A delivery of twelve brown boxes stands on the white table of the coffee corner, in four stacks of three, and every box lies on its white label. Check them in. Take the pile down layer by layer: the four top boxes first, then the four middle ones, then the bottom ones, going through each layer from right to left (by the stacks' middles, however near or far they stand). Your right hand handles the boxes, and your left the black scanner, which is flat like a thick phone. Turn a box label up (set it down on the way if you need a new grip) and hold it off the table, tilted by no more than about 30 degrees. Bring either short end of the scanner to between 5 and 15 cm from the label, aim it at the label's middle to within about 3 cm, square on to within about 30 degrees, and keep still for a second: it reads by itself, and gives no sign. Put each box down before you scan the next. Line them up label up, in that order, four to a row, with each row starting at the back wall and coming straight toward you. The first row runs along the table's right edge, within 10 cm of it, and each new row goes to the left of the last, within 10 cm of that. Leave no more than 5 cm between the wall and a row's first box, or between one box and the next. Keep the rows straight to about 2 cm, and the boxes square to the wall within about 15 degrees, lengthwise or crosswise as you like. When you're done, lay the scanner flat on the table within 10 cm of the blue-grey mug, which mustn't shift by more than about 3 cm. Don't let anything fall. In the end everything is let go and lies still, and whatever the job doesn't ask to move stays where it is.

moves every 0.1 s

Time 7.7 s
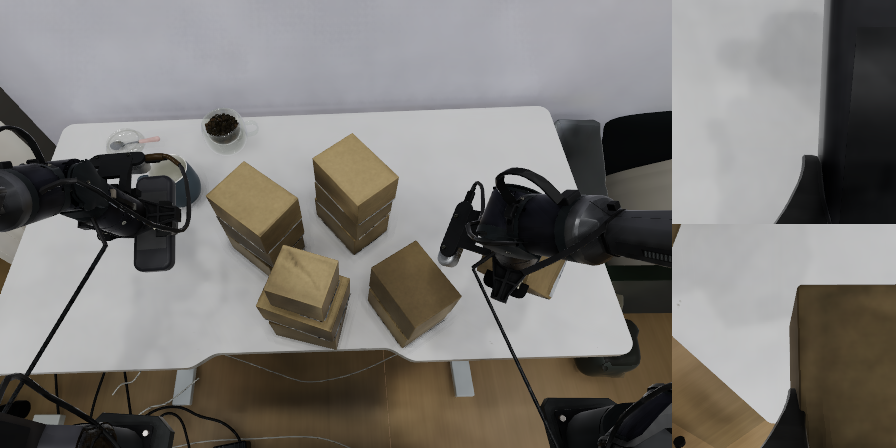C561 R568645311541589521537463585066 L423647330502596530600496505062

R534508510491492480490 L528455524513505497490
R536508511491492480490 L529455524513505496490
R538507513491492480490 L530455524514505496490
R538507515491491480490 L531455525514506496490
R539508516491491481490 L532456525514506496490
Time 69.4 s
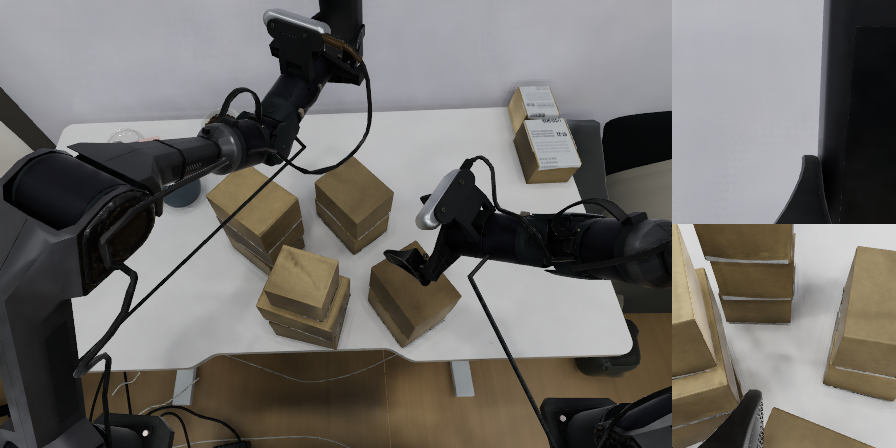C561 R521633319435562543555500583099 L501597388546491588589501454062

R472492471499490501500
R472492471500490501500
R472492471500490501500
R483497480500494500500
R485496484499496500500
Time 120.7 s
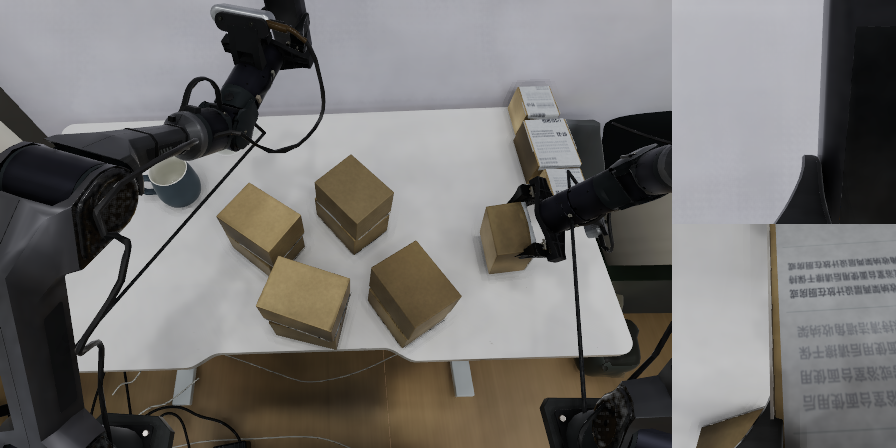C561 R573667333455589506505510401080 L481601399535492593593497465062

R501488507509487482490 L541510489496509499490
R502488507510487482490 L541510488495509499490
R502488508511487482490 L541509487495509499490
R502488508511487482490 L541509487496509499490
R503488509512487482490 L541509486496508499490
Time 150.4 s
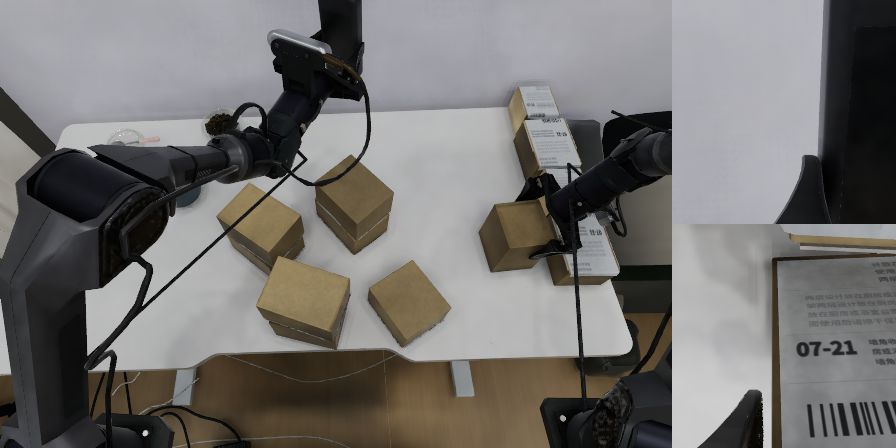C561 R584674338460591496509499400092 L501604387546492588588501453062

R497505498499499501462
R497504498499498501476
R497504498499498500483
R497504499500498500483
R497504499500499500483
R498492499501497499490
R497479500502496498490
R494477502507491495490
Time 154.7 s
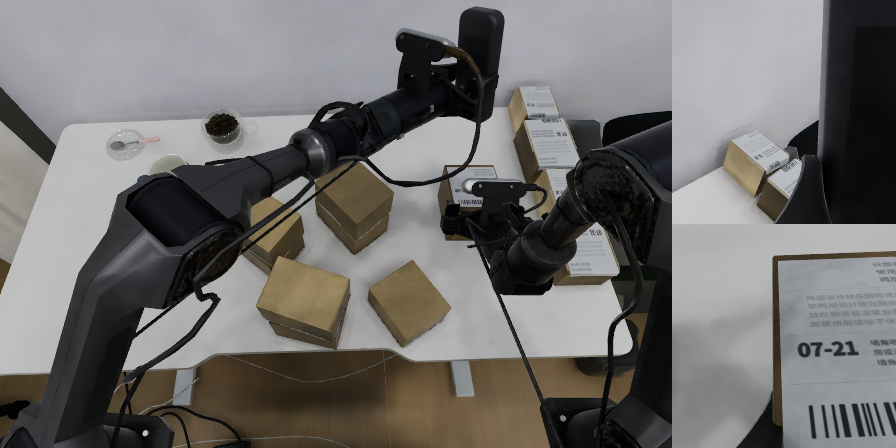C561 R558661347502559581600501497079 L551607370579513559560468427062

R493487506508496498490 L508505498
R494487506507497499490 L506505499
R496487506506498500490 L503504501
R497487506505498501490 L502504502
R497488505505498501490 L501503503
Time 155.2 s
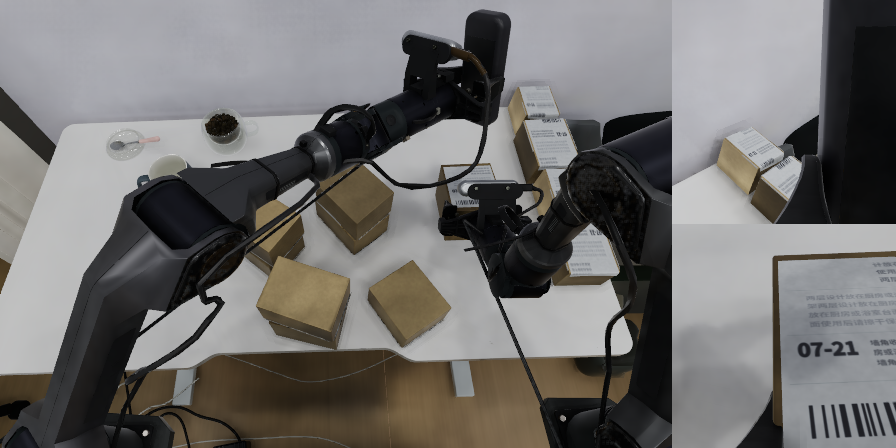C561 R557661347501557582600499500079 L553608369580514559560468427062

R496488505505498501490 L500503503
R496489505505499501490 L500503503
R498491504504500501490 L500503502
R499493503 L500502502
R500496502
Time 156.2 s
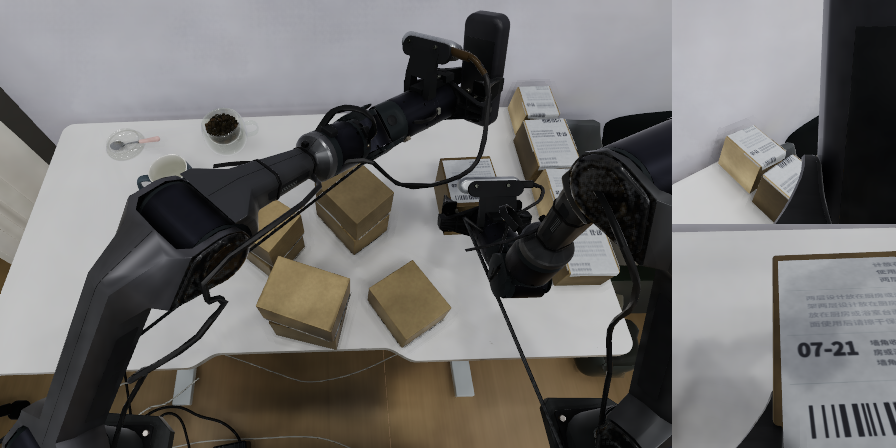C561 R557658348500553585600499501079 L553609370579514559560467427062

hold
hold
hold
hold
hold
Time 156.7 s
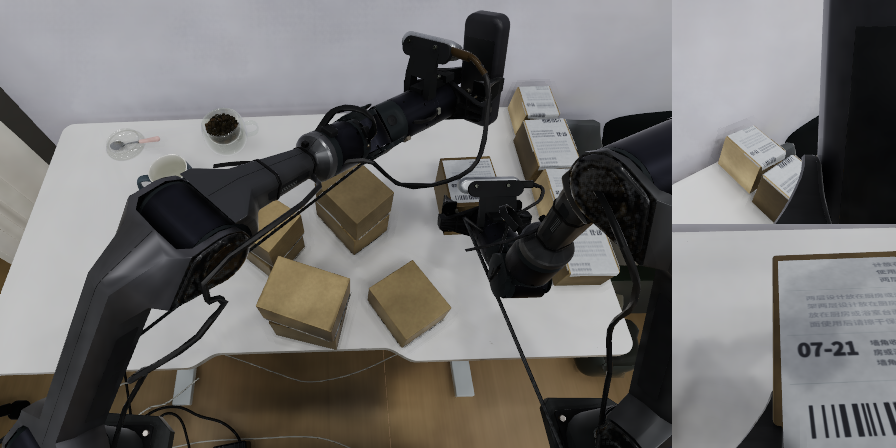C561 R557658348500553585600499501079 L553609370579514559560467427062

hold
hold
hold
R504503513 L489500507502499500490
R508505526501500500490 L477499513505498500490
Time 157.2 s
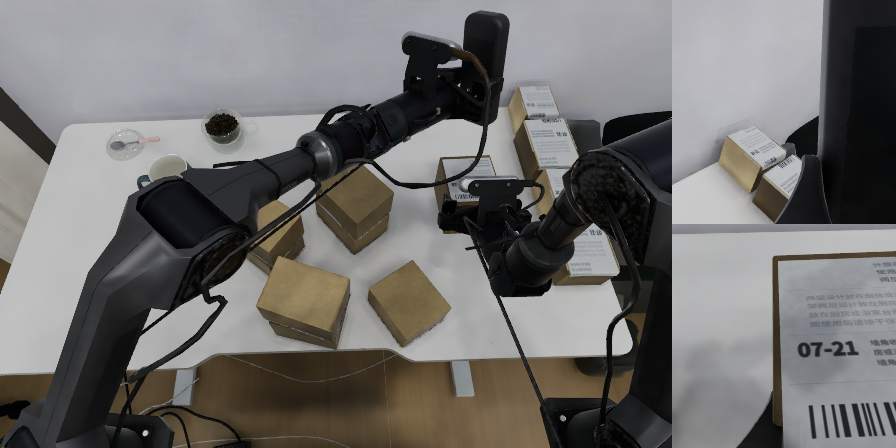C561 R557658350499552585600500501079 L552609371579514560560467427062

R511507536502500500490 L469498517507496500490
R513511539 L463494521509494499490
R514512539500500499490 L463489520510494498490
R514513539500500498490 L463486518510493498490
R514512539501499498490 L464486515510493499490
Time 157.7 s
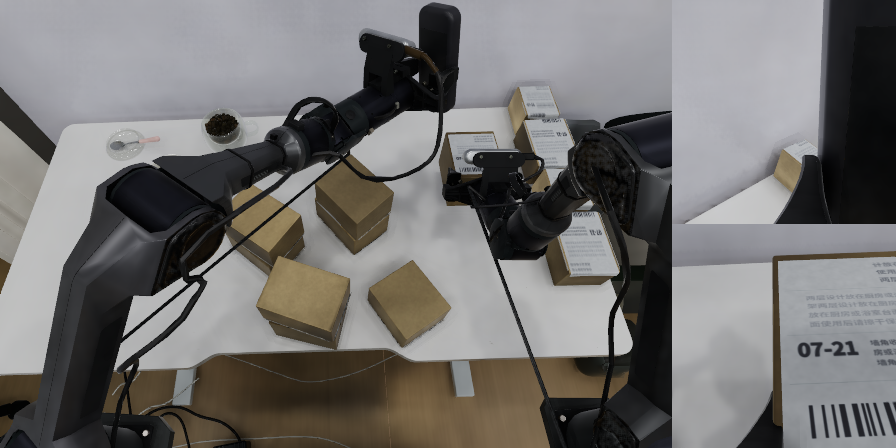C561 R562661366500549587600501499079 L537610379573509567567474431062

R514512539 L465486514510493499490
R515512539501499499490 L464487514511492500490
R515512539 L463488514510491500490
R515511539501499499490 L462489514510491501490
R516511538 L462488513510490501490
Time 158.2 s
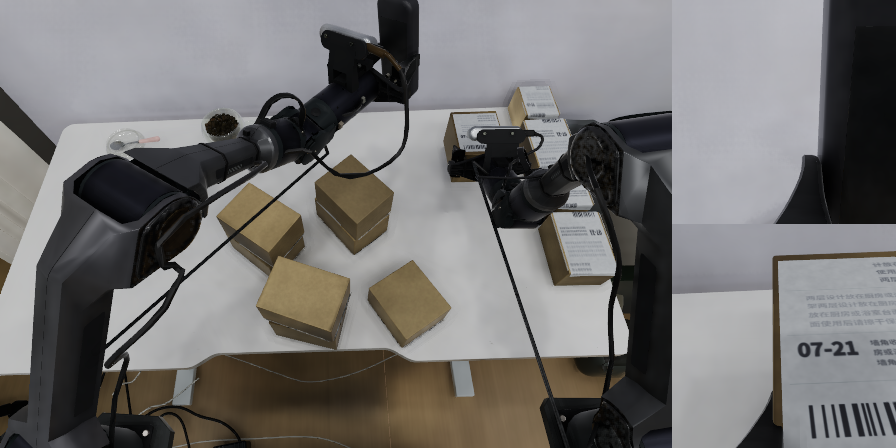C561 R567665382500546589600501500079 L522609385565503576575483436062

R516510539501499499490 L462489512510490501490
R516510539501499499490 L461489511510490501490
R516509539502499500490 L461489510509489502490
R516509539 L460490510509489503490
R517508539502499500490 L459490509509488503490
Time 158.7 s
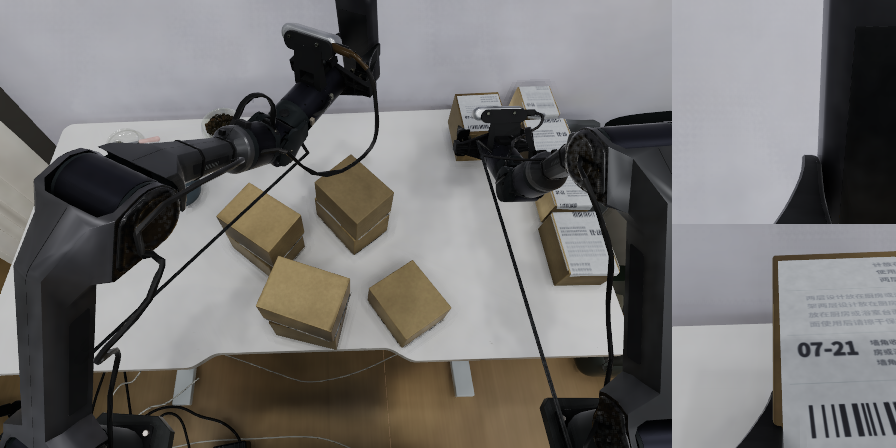C561 R572668399499543590600500501079 L506607390554498584584491447062

R517507538 L460490507509488503490
R513505526 L472491504507492502490
R512507522501500500490 L475491503506493503490
R511509521 L476492502506493503490
R511509521 L476493501506493503490
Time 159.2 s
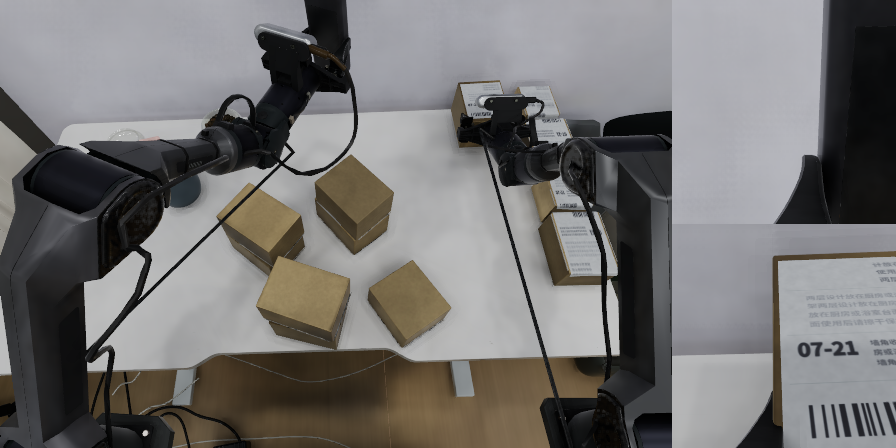C561 R576671409498541591600500502079 L495606392544494590590498456062

R510506514 L482493500505495502490
R507507510 L489493499503497501490
R505509507 L494493498503498500490
R504510507 L498493497
R504510506 L499494497
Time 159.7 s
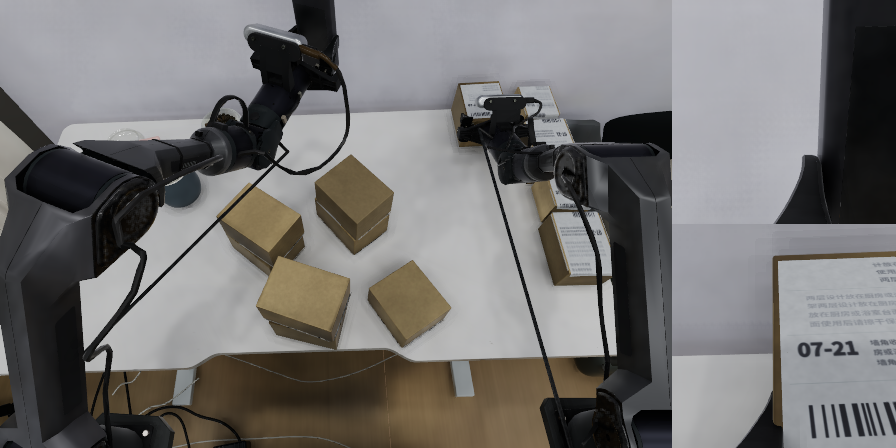C561 R577675412498541591600500502079 L491606393540493591591500460062

R504507505 L499495497
R504506505 L500495497
R504506505 L501496498
R504506505 L501498499
R504504504
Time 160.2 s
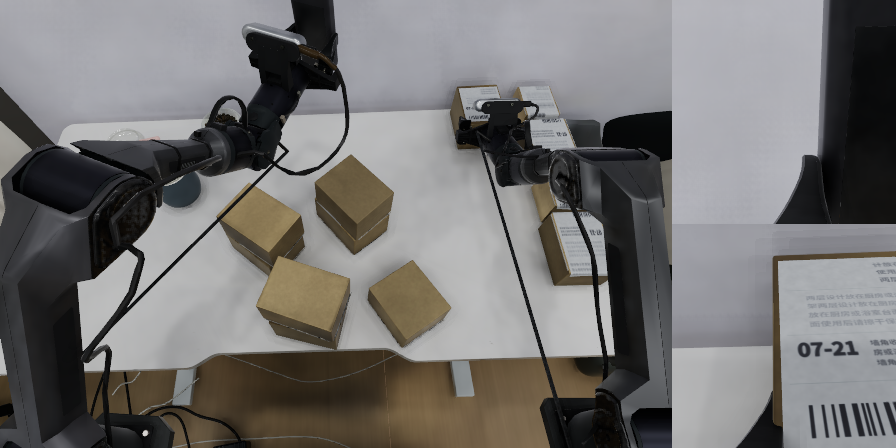C561 R577678413498541591600500502079 L491604392540491591592501460062

R504502503
R504502502
R504502502
R504501502
R504501502
R503501501
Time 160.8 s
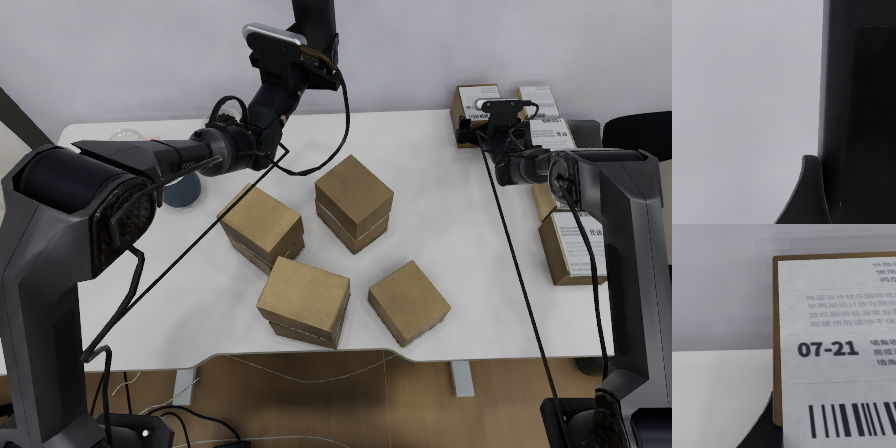C561 R577678414498541591600500502079 L491604392540491591592501460062

R503501500
R502501500
hold
hold
hold
hold
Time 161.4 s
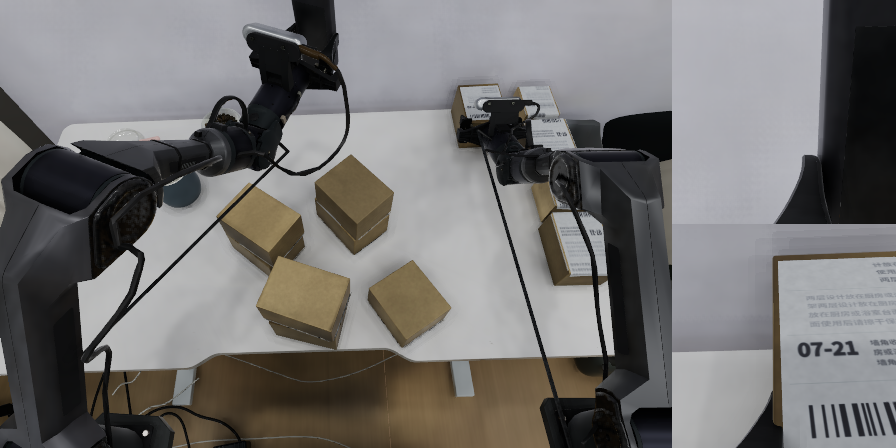C561 R578678414498541591600500502079 L491604392540491591592501460062

R500501499501500500522
R500501499501500500522
R500501500501500500515
R499502499
R499503499
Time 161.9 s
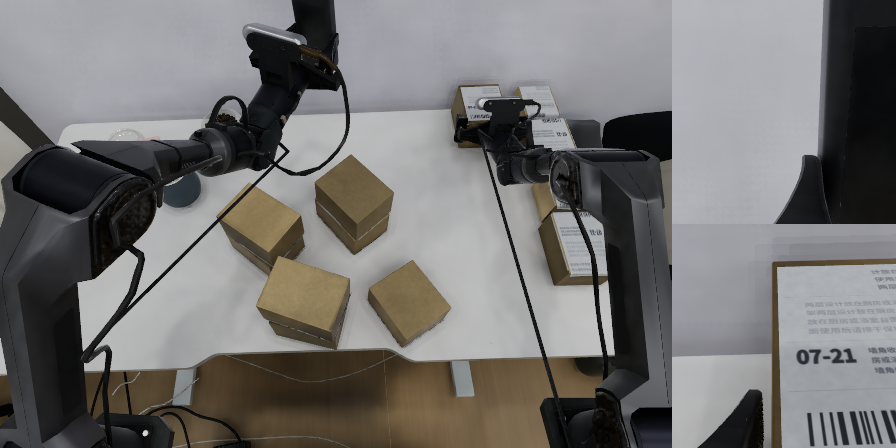C561 R578678415498540592600500502099 L491604392540491591592501460062

R499502499
R499502499
R499490491
R499479484
R497470478499500500500
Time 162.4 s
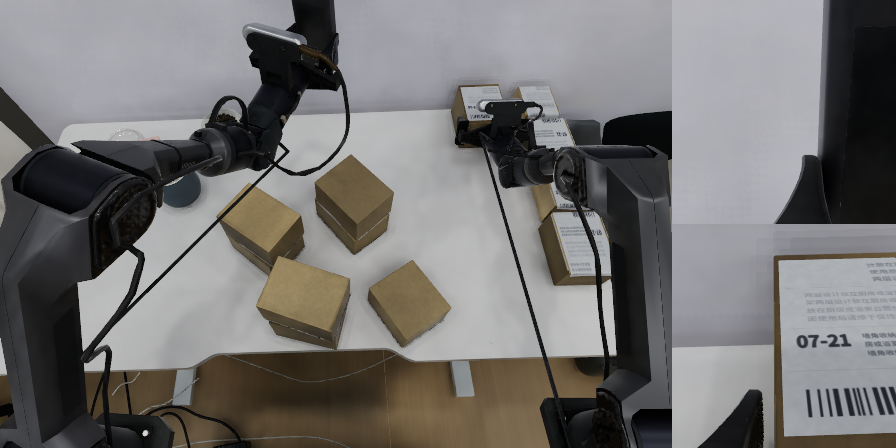C561 R578676411498542591600500502099 L491604392540491591592501460062

R496463478500499499500
R488468476499497499500
R480475473498494499500
R473482471497492498500
R469486469496490498500
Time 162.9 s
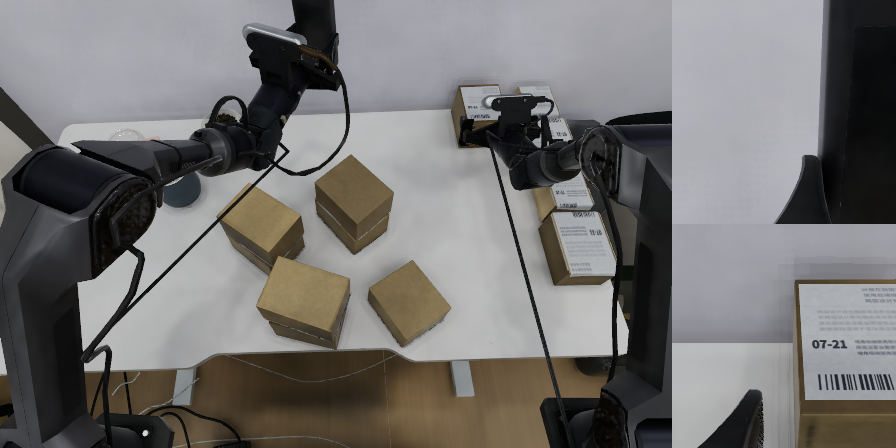C561 R574665401495544590600499506099 L491604392540491591592501460062

R467487468496490498500
R468487468496490499500
R469487468497490500500
R469487467498490500500
R469488467498490500500
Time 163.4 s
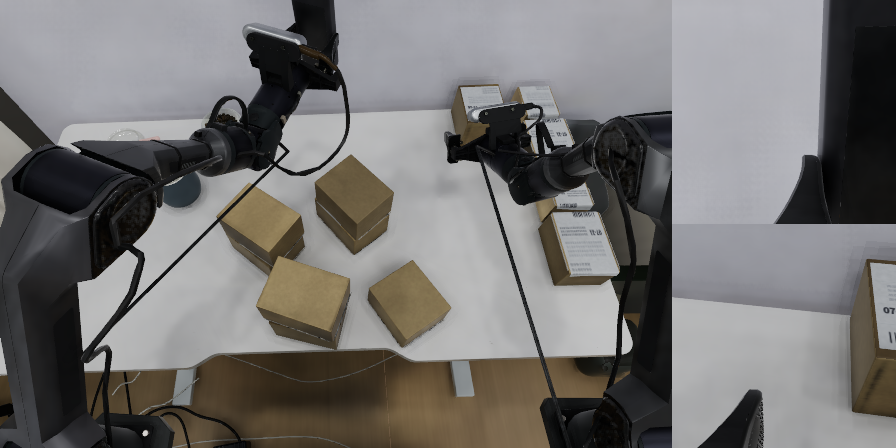C561 R563660388484548586598498519099 L491604392540491591592501460062

R469488467498490500500
R469488467498490500500
R469488467499490500500
R469489466499490500500
R469489466499490500500
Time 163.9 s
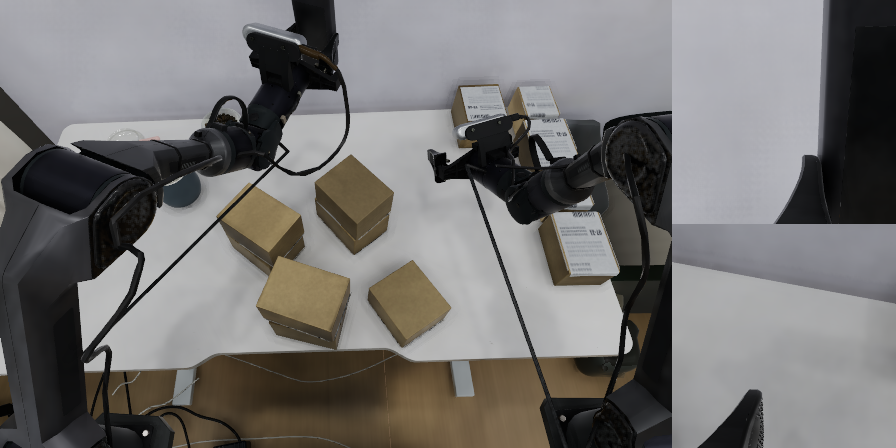C561 R552655375473550582595498532099 L491604392540491591592501460062

R469490466499490500500
R469491466499490500500
R469491465499489500500
R469492465499489500500
R469492465499489500500
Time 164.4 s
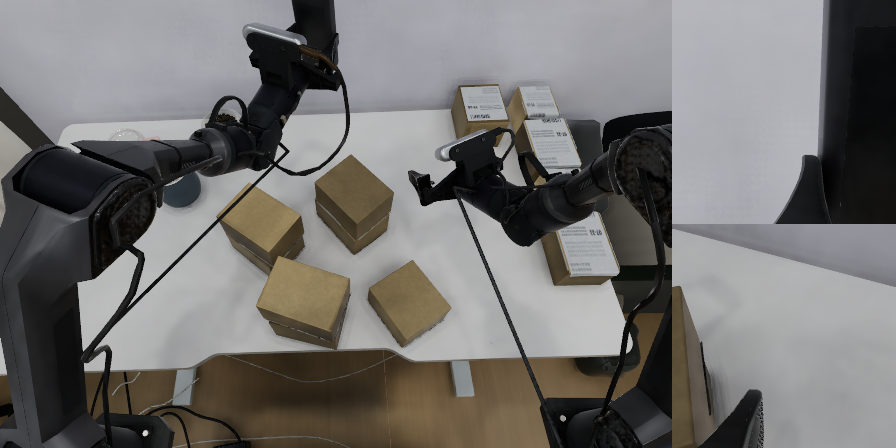C561 R541652362462550577589499545099 L491604392540491591592501460062

R470493465499489500500
R470494465500489501500
R470495464500490501500
R479496475500493501500
R481497477501493501500
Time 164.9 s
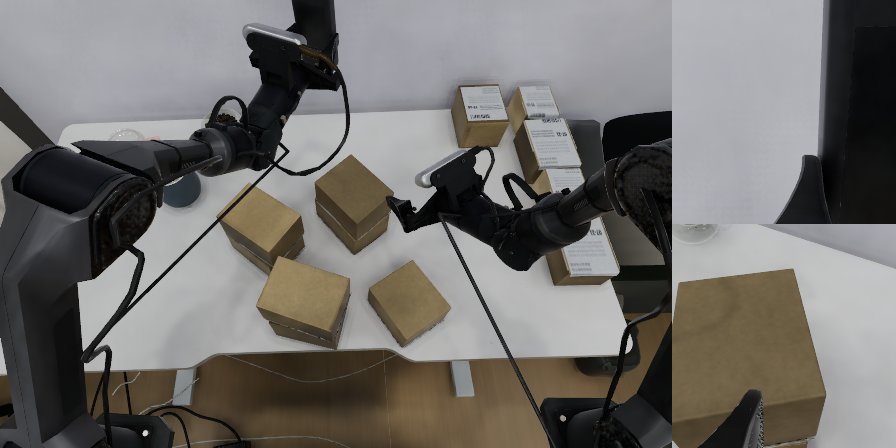C561 R530650349451550572583500556099 L491604392540491591592501460062

R483497479501494501500
R483498478501494501500
R487498483501495500500
R490498485502496500500
R491498486502497500500
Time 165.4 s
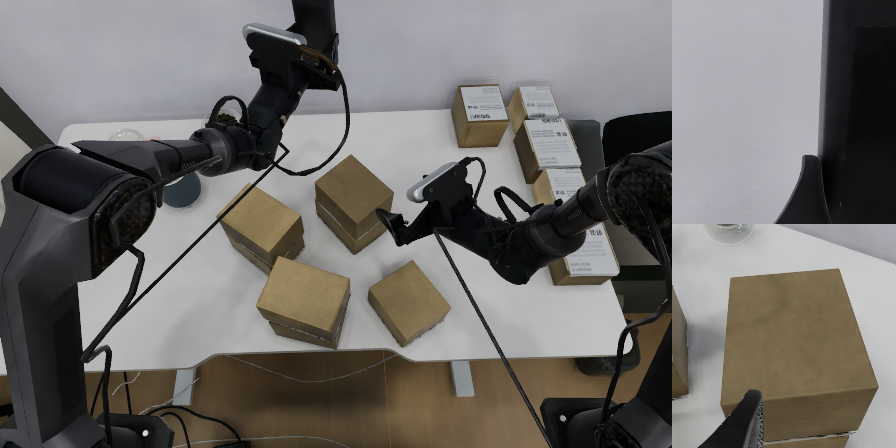C561 R524649344445548569579501562099 L491604392540491591592501460062

R491499487502497500500
R493500488
R495500489501498500500
R495502489
R495502489500498500500
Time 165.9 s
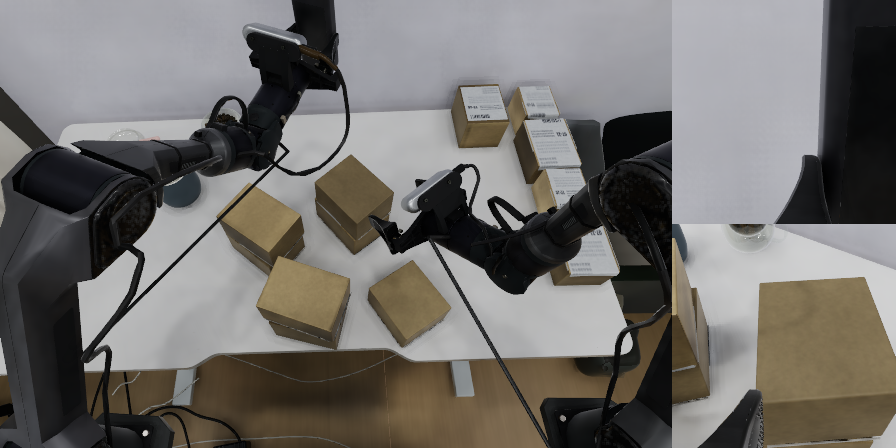C561 R521648340442545568577501564099 L491604392540491591592501460062

R496502490
R499503492
R500504493
R501504495
R501504495
R501504495
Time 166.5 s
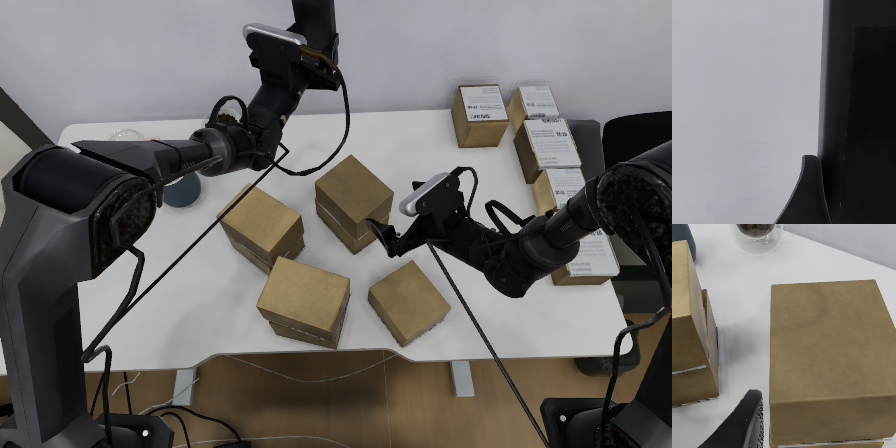C561 R520648339441544568576501565099 L491604392540491591592501460062

R501504495
R501503496
R501502498
hold
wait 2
R495508507
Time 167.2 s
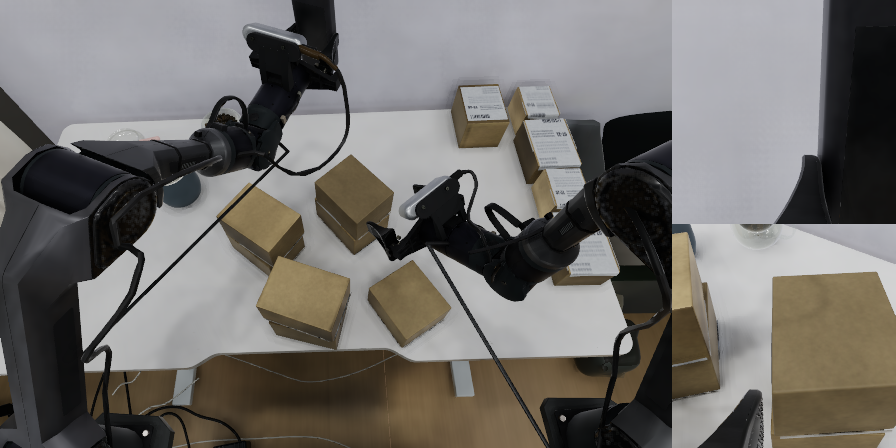C561 R520649338442546567576501565099 L491604392540491591592501460062

R490516514
R486518519
R485515521
R487512519
R488510517
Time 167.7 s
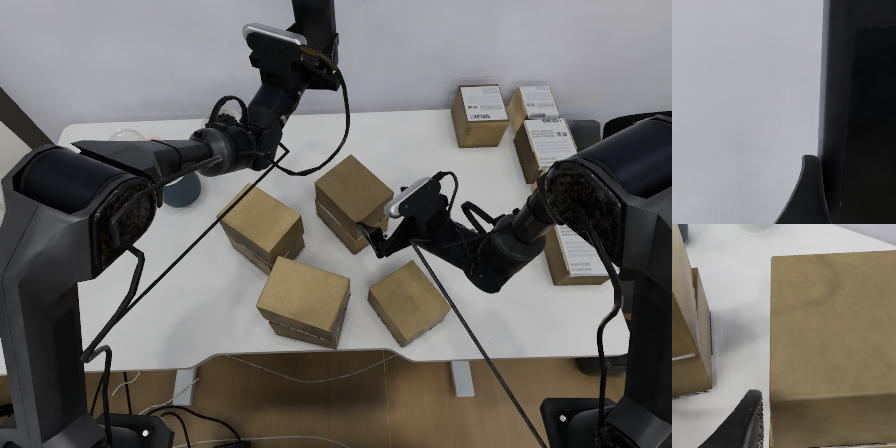C561 R516657343442547567576501565099 L491604392540491591592501460062

R489510516
R489509515
R489509515
R489509515
R489510516
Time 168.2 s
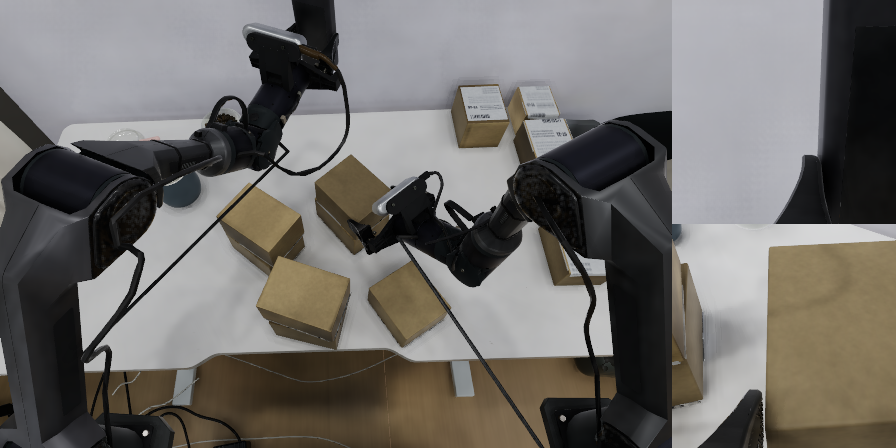C561 R512663347442547567576501565099 L491604392540491591592501460062

R489510515
R489511515
R489511515
R492508511
R496503507
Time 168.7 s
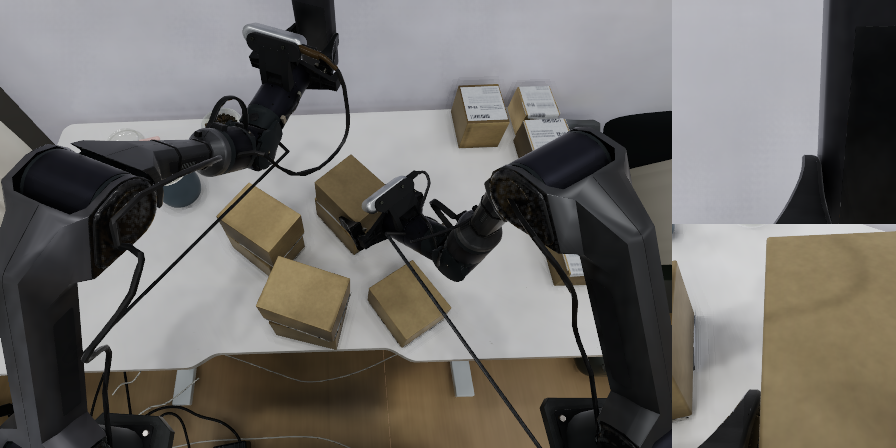C561 R509667351442546567576501565099 L491604392540491591592501460062

R498500505501500500465
R498499504501500500465
R498499504501500500477
R499499504501500500478
R499499504501500500478
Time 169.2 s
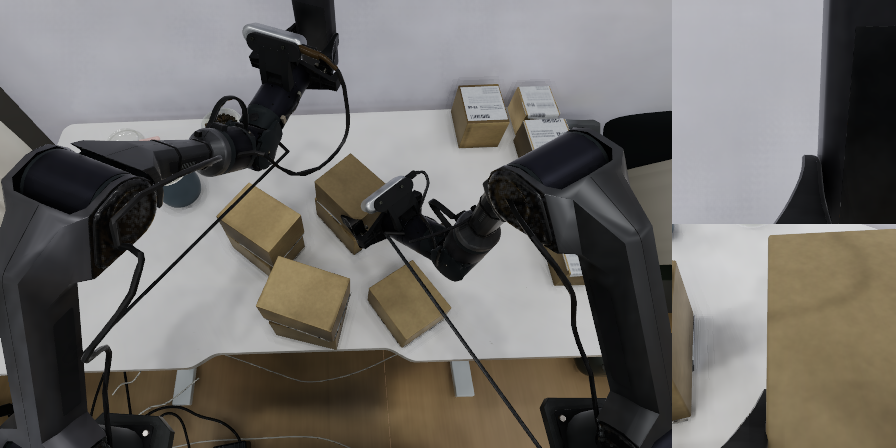C561 R508668352442546567576500565087 L491604392540491591592501460062

R499499503501500500479
R501486502500500498490
R503473501500500496490
R509468497498498489490
R514466495498497484490
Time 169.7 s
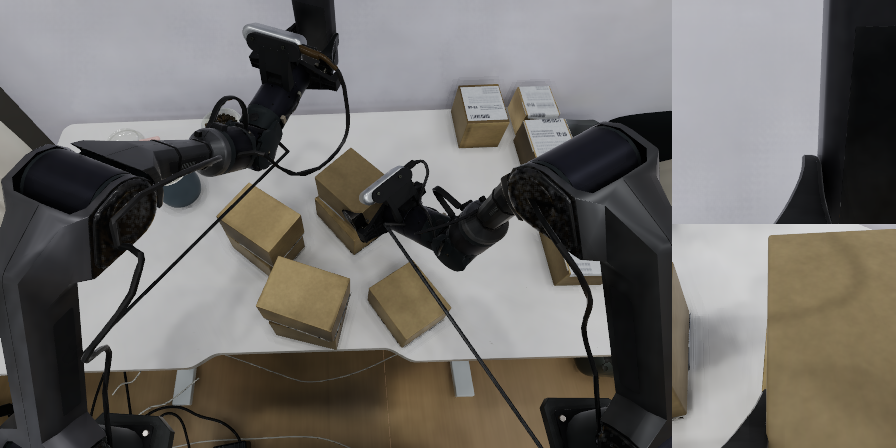C561 R510662352445552566575495566087 L491604392540491591592501460062

R518470491497496480490
R521474488497495478490
R523477487496494478490
R524478487495494478490
R525479487494495479490
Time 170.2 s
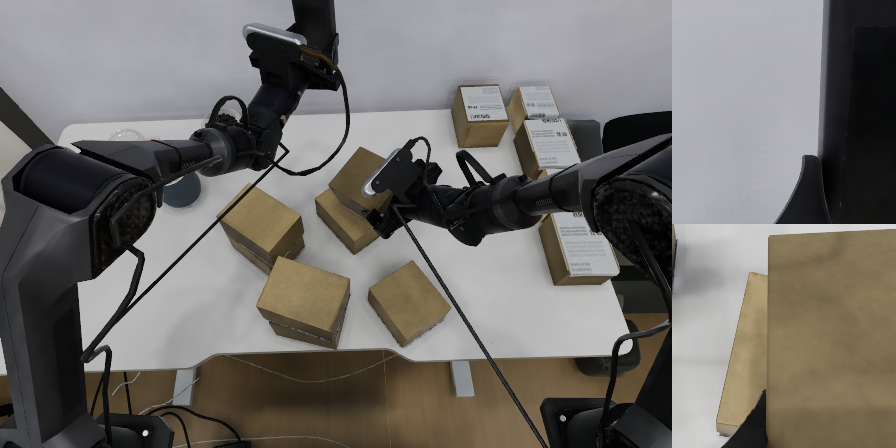C561 R518654347460571558565478573087 L491604392540491591592501460062

R526478489494494479490
R525479492495493479490
R525480494495493479490
R525485496494493480490
R525490496493492480490
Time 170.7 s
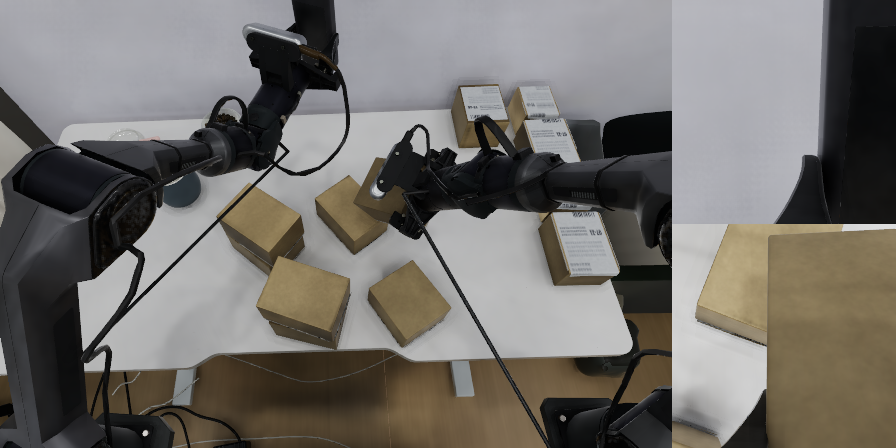C561 R528649343479586546547468582087 L491604392540491591592501460062

R524495498492492481490
R524499499491492482490
R523503500491492482490
R524508500490492481490
R524512500490492481490
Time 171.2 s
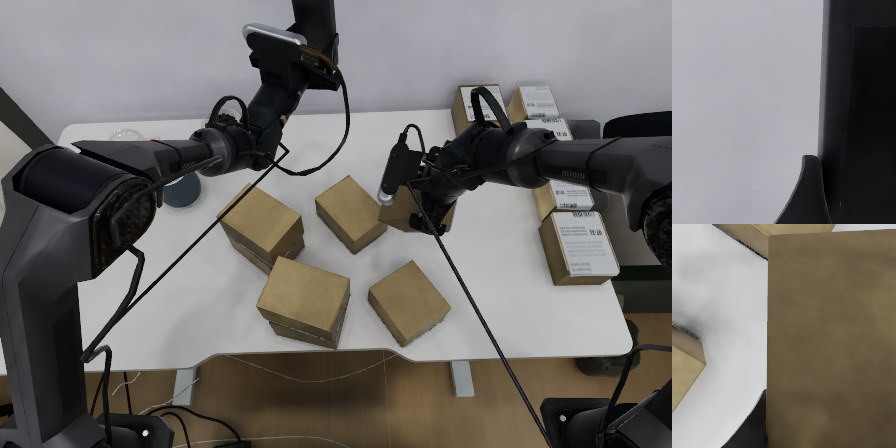C561 R537651342497595532528470591087 L491604392540491591592501460062

R525513501490492480490
R525514501490491479490
R525515501490491479490
R523515498490491479490
R521514496489490480490
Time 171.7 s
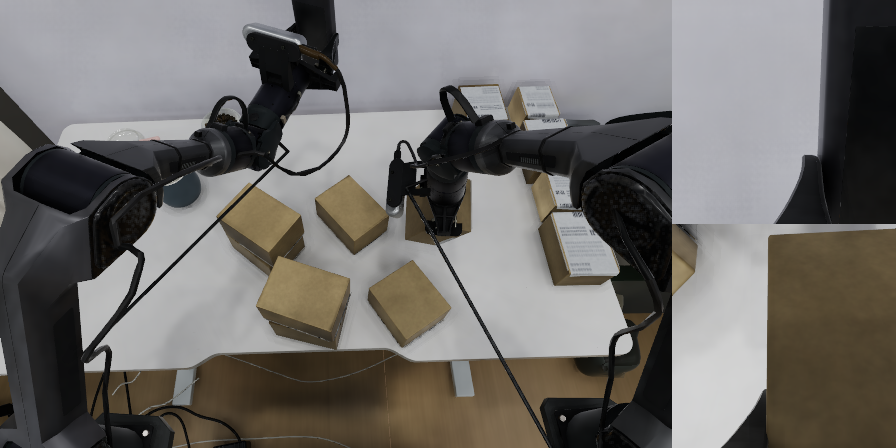C561 R545658342520596519510479597087 L491604392540491591592501460062

R518514493488489480490
R517514492487488481490
R516515491488489482490
R515515492489490483490
R512510494492492487490
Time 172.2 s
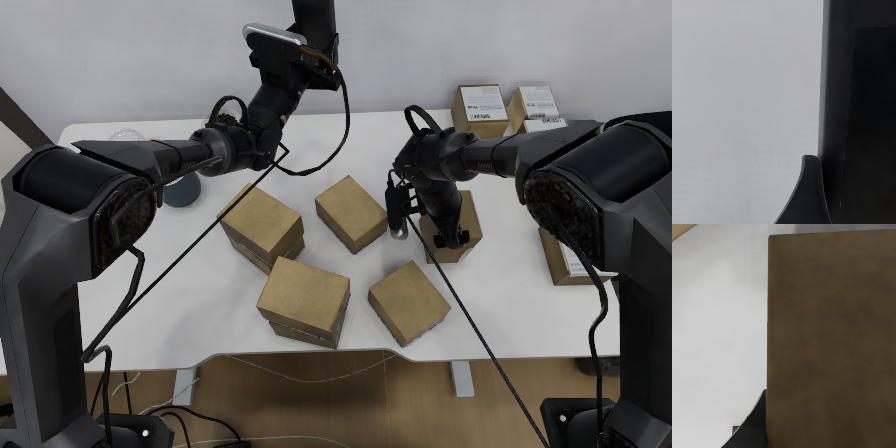C561 R550666339539592507492495600087 L491604392540491591592501460062

R509508497495495491490
R507507499498497494490
R506506501500498496490
R505505501500499497490
R504504502
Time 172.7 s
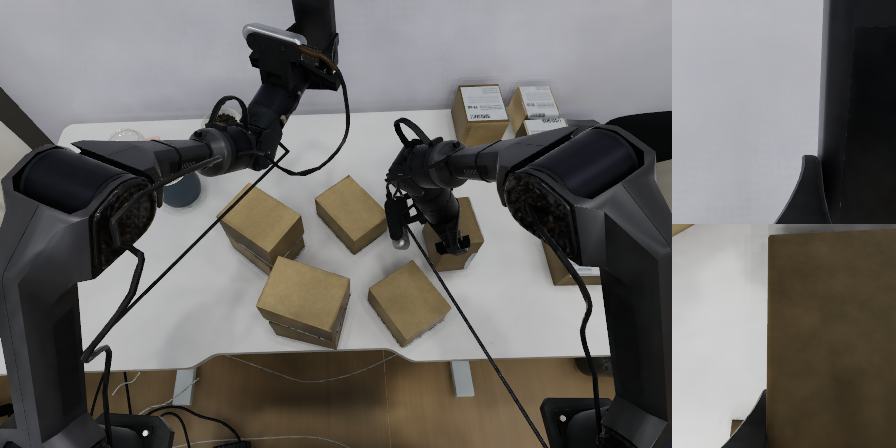C561 R551670338544590505488500599087 L491604392540491591592501460062

R503504502
R503505502
R503504503
R503502503
R503501502
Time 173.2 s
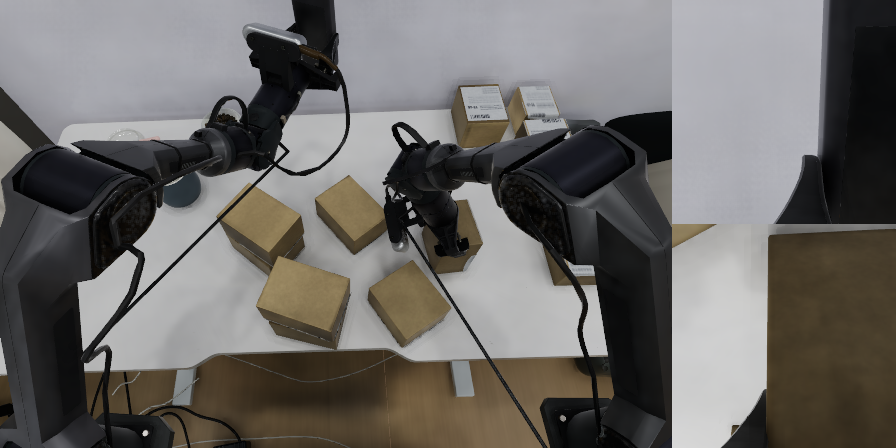C561 R551672338544590505488501599087 L491604392540491591592501460062

R503501502
R503501502
R503501502
R502501502
R502501501
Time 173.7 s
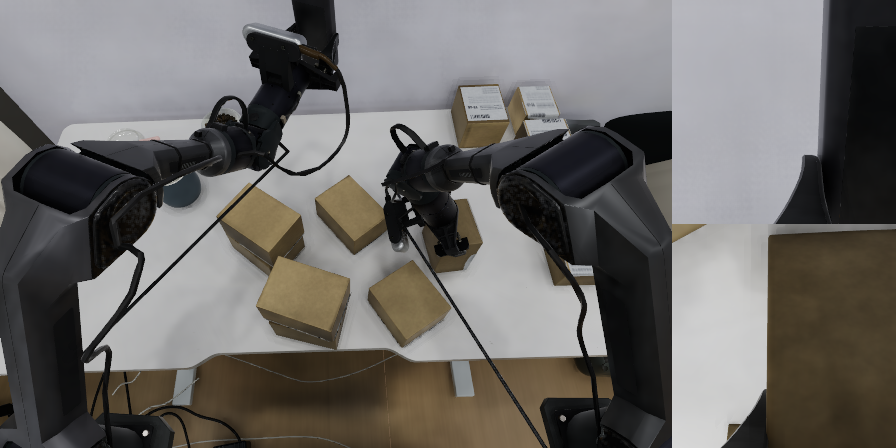C561 R551672338545589506487500599087 L491604392540491591592501460062

hold
hold
R501500499500500500514
R501500499500500500514
R501500499500500499510
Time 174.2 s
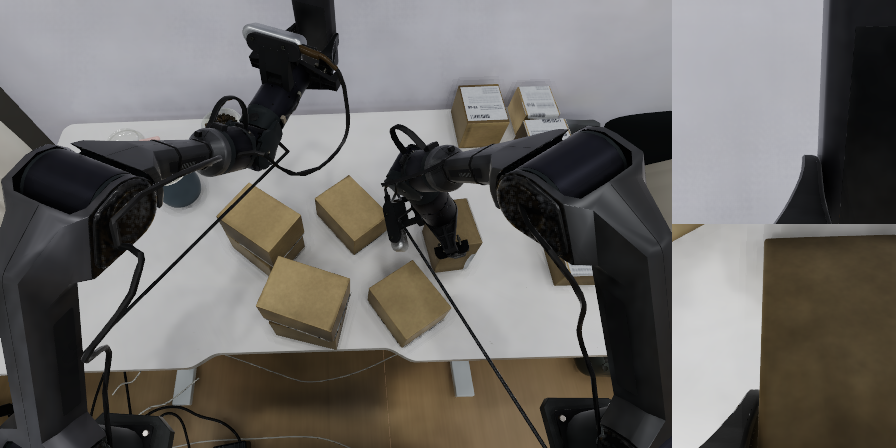C561 R551672339544589508486498599099 L491604392540491591592501460062

R502500497
R502499497
R502499497
R500485497
R497471497
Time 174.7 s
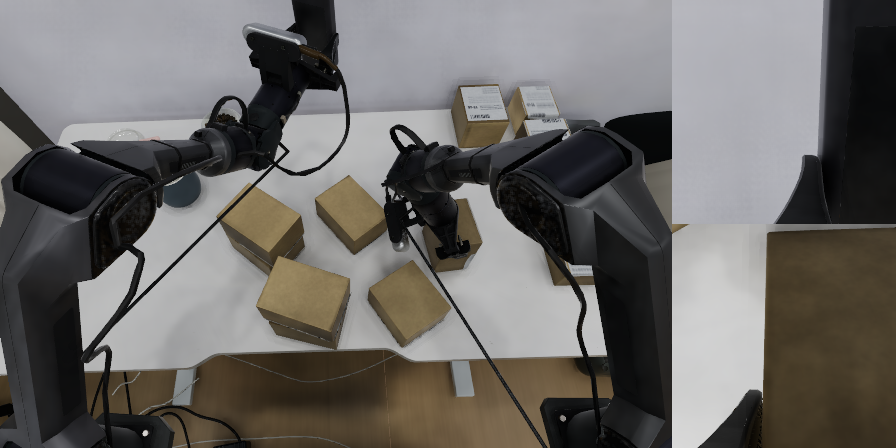C561 R552671339546589507487499599099 L491604392540491591592501460062

R495460498
R492454499
R492462499501507504500
R494471499502513506500
R496483498502519507500
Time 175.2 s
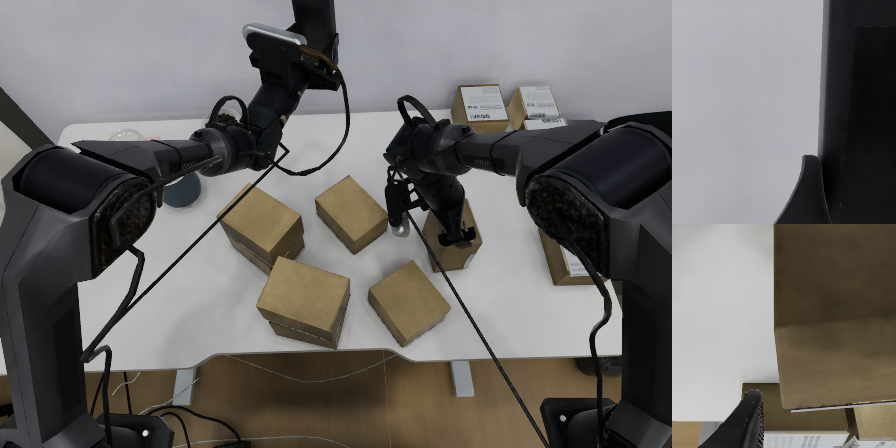C561 R551658337545589504494499600099 L491604392540491591592501460062

R499491498503523508500
R501495499503525508500
R501496500503525508500
R500496501503525507500
R499496501503526507500
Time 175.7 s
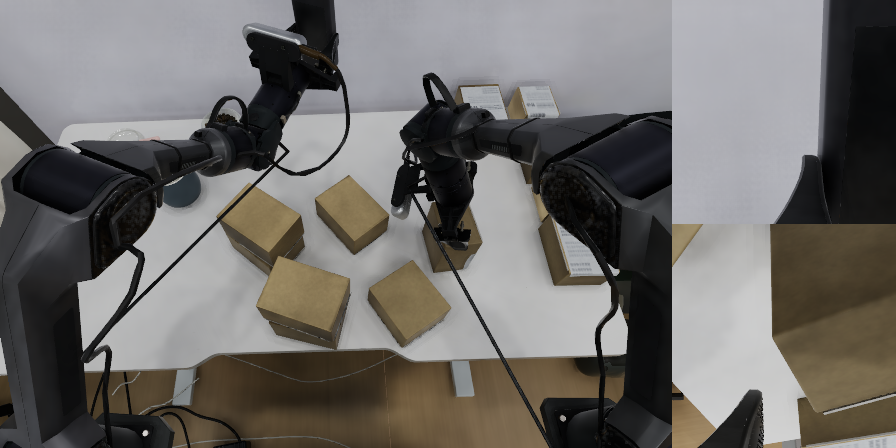C561 R553658335538592492526497596099 L491604392540491591592501460062

R499497500503526507500
R499499500503526507500
R499499500503526507500
R499498501502526506500
R499498501502526506500
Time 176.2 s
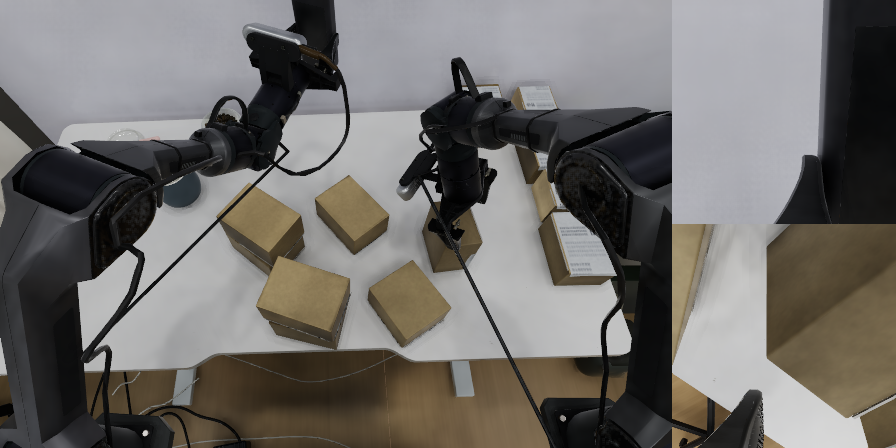C561 R554658334528594483558497582099 L491604392540491591592501460062

R499498502502526506500
R499498502502525506500
R499498502502526506500
R499498502501526506500
R498497502501526506500
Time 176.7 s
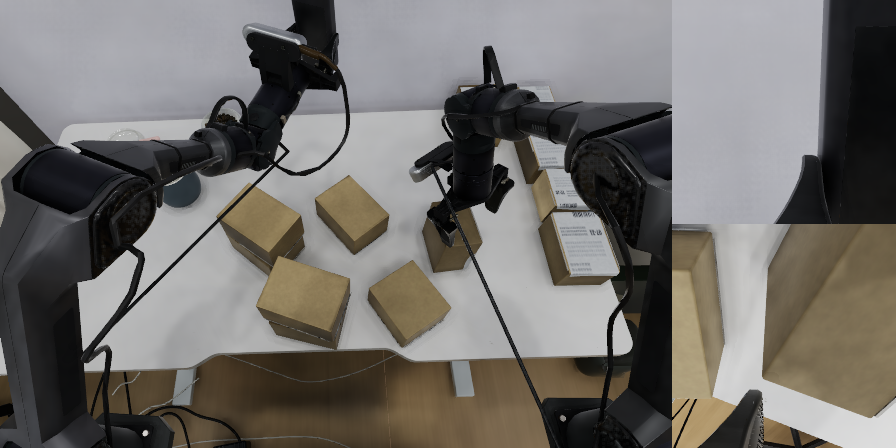C561 R555659333516596476582500557099 L491604392540491591592501460062

R498497502501526506500
R498497502500526506500
R499497503500525505500
R499497503499525505500
R499496502499525505500
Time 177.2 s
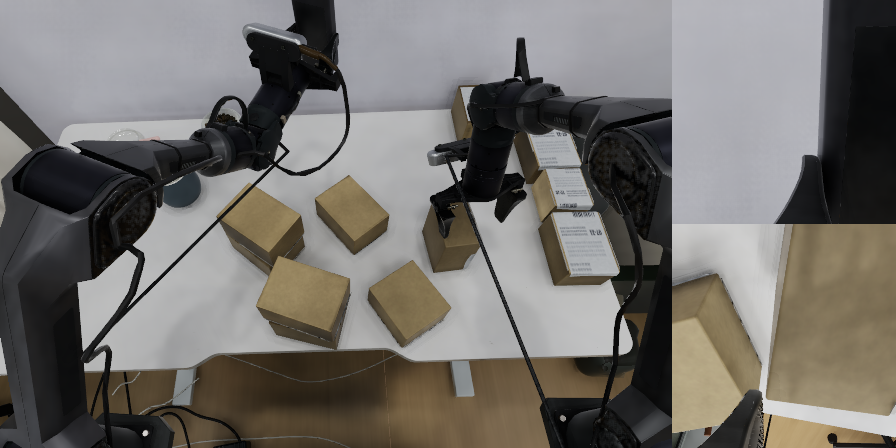C561 R556659333503596472596505526099 L491604392540491591592501460062

R499496502499526505500
R499496502498526505500
R499496502498526505500
R499495503498526505500
R499495503497526505500
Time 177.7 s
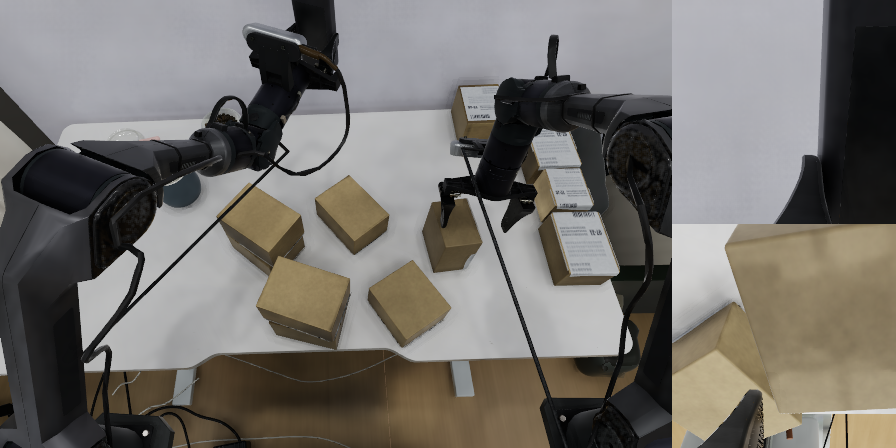C561 R556659333489595469599509492099 L491604392540491591592501460062

R499495504497525505500
R499494504497525505500
R499494503496525505500
R499494504496526505500
R500493505496526505500
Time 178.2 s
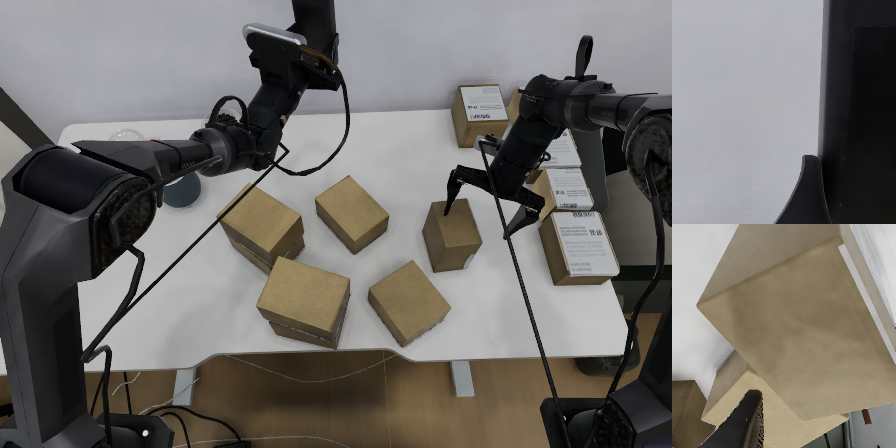C561 R557658334475592470590511459099 L491604392540491591592501460062

R500493505496525505500
R500493505496525505500
R499492506496525505500
R500492507496525505500
R500492509496525504500
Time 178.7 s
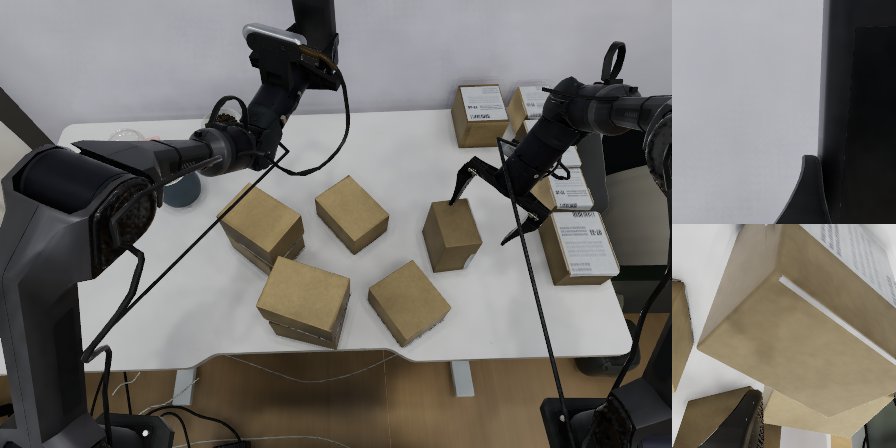C561 R557657334462588472571509431099 L491604392540491591592501460062

R501492509496526504500
R501492509496526504500
R501492510496526505500
R501492510496525505500
R502492511496525505500
